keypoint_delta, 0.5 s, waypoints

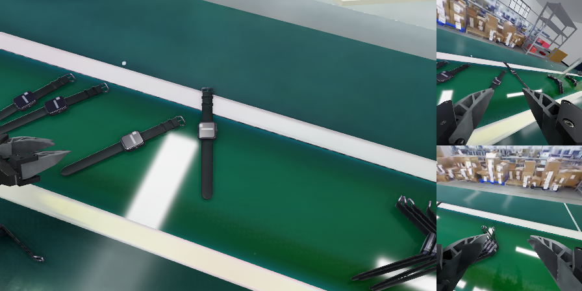R 422 631 235, 8 56 82, 100 1 -10, 79. L -256 646 400, 73 43 53, 68 -42 -60, 53. Camera 784, 0 85 53, 100 0 0

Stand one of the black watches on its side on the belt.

L517526516504449512528487484
